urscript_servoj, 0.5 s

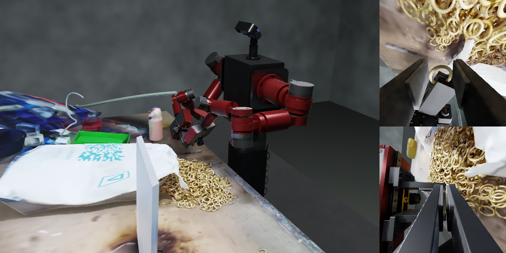R joints 134 -104 45 81 50 -67 -137, 375 37 137, 9 84 -53, 31 -53 -79, 4. L joints -5 77 11 -99 108 -46 -35, 359 59 129, 31 -53 -79, 87 50 0, 30. Camera 942 1678 847, -32 -88 -34, -94 34 0
servoj([2.3435, -1.8218, 0.7782, 1.4158, 0.8793, -1.1777, -2.3878]) # right
rq_move(244) # right
servoj([-0.0864, 1.3354, 0.2006, -1.7318, 1.8838, -0.7979, -0.6170]) # left
rq_move(157) # left

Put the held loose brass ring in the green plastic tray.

servoj([2.3436, -1.8218, 0.7782, 1.4164, 0.8789, -1.1784, -2.3845]) # right
rq_move(255) # right
rq_move(112) # left
